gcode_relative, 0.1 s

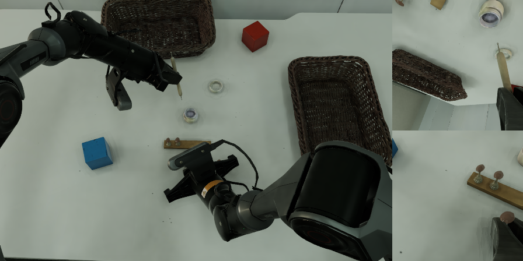R 277 43 30, 68 39 -63, 50 -87 0, 7. L 433 77 138, 11 -69 -72, 83 46 -31, 8. Camera 0 6 751, 45 3 -90, 2 -100 -3

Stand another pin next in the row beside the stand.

T1 G91 G1 X-2.3 Y0.6 Z-3.0 A-0.3 B0.4 C0.2 S1.9
T2 G91 G1 X0.0 Y0.0 Z0.0 A0.0 B0.0 C0.0 S0.0
